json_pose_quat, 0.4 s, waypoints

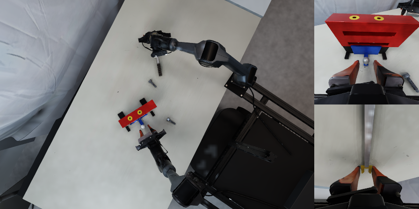R 506 -306 18, 25 -32 -91, 81 59 1, 28. L 327 153 51, 66 -42 -62, -53 -85 1, 38. Camera 297 66 1469, 2 -4 -100, -90 -44 0
{"right": {"position": [0.506, -0.306, 0.018], "rotation": [0.186, 0.444, 0.872, -0.089], "gripper": 0.028}, "left": {"position": [0.327, 0.153, 0.051], "rotation": [0.125, 0.864, -0.248, 0.419], "gripper": 0.038}}

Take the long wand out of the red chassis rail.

{"right": {"position": [0.513, -0.310, 0.020], "rotation": [0.194, 0.439, 0.872, -0.092], "gripper": 0.000}, "left": {"rotation": [0.125, 0.865, -0.248, 0.419]}}
